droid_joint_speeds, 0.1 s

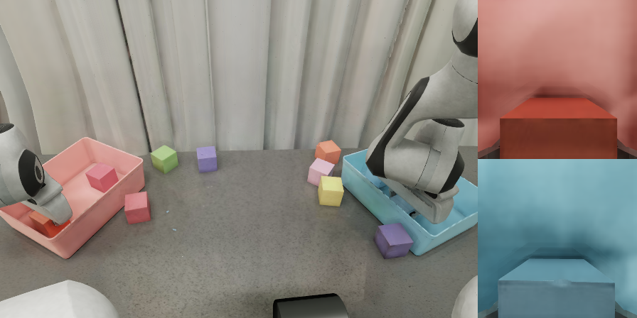R joints -15 46 -4 -123 17 168 79, 485 -446 50, -1 0 -100, -93 -36 0, 53. L joints 30 52 -3 -108 7 159 100, 533 517 49, -1 0 -100, -55 -84 1, 55. Camera -47 54 717, 75 -6 -65, -9 -100 0

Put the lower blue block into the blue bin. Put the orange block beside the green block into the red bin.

[0.00, 0.00, 0.00, 0.00, 0.00, 0.00, 0.00, 0.00, 0.00, 0.00, 0.00, 0.00, 0.00, 0.00, 0.00, 0.00]
